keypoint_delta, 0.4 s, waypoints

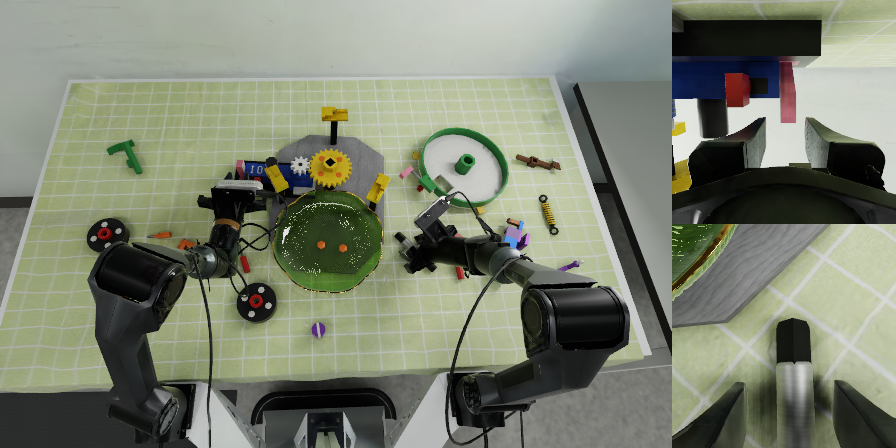R 200 848 324, -37 85 37, 74 3 67, 45. L -194 783 458, 3 24 97, -100 0 4, 30. Camera 868, 3 91 41, 100 -3 0

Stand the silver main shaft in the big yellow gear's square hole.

R498505504497498500503497506 L500500500496500500505500500
